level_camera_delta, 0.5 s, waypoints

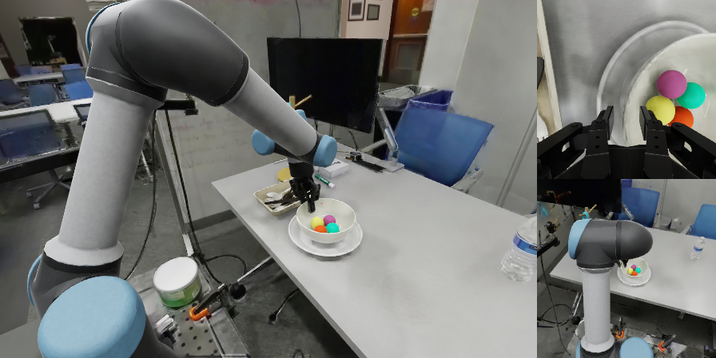R 100 509 717, 14 96 -22, 52 -26 -81, 30. Camera 575, -3 49 87, 100 5 0

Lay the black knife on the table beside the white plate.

R490446523501500500499
